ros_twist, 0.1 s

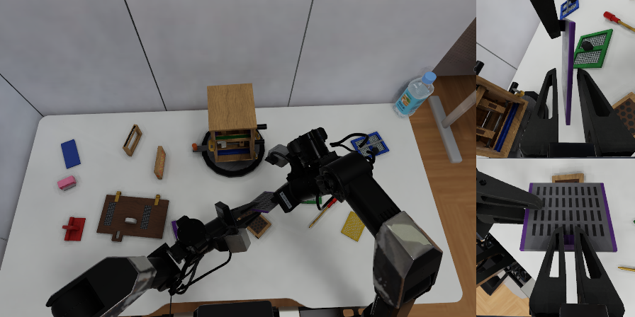R 303 -108 159, 9 49 -87, 61 -71 -34, 12. L 284 -57 132, 50 -85 -15, -72 -31 -62, 20. Camera 72 -12 879, 42 -1 -91, -5 -100 -1

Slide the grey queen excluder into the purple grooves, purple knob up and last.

right_twist: {linear: {x: 0.000, y: 0.000, z: 0.000}, angular: {x: -0.02, y: 0.03, z: -0.04}}
right_gripper: {position: 0.000}
left_twist: {linear: {x: -0.006, y: -0.001, z: -0.002}, angular: {x: 0.00, y: 0.00, z: 0.00}}
left_gripper: {position: 0.000}
